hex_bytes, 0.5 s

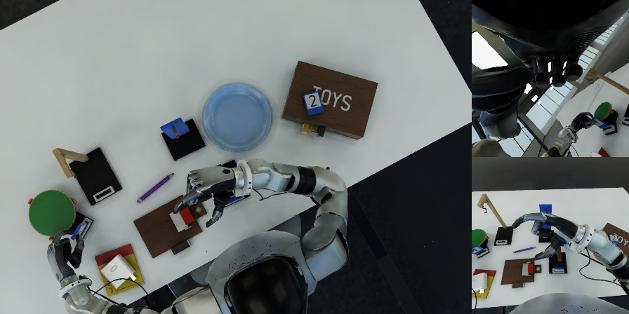R -84 1059 -47, -46 11 -88, 81 46 -37, 66, tips -12 -53 139, -14 -134 135, 5 -76 88, 19 -80 86, 30 -85 75. L -386 1263 -100, 40 49 77, -86 -8 50, 7, tips 1 84 131, -2 105 131, 7 79 84, 22 81 85, 36 82 77. Camera 1339, 0 100 7, 100 0 0

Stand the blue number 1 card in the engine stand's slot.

8008008008008008002B18008008008008008008008008008008008008008008008A27F685F7FD7FA7FBFFF800800800800800800800800800800800800800800800
